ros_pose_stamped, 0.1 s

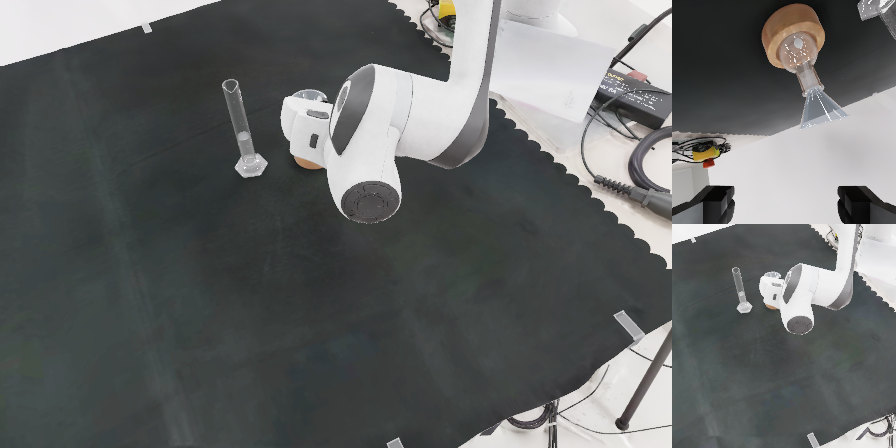R 471 117 182, -32 -89 -31, 86 -41 29, 58. Camera 750 701 748, -23 -54 -80, -89 45 -4
pose: {position: {x: 0.4705, y: 0.1165, z: 0.1818}, orientation: {x: 0.726, y: 0.357, z: -0.424, w: 0.408}}
gripper: {position: 0.0583}

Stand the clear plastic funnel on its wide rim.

pose: {position: {x: 0.5050, y: 0.1338, z: 0.1284}, orientation: {x: 0.593, y: 0.406, z: -0.508, w: 0.475}}
gripper: {position: 0.0581}
